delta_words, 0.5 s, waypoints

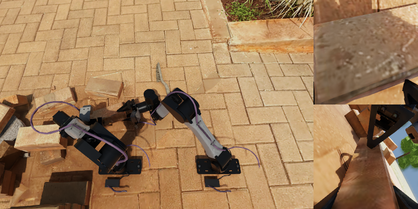R -207 905 429, -94 5 -33, -20 -86 47, 51. L -336 891 373, 12 84 53, 99 -16 4, 88. Camera 966, -2 88 47, 100 2 0

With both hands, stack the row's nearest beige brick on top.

R up 9 away 10 tipnear 6 tipright 2 close 40 L right 3 up 25 near 24 ccw 2 tipleft 1 open 1
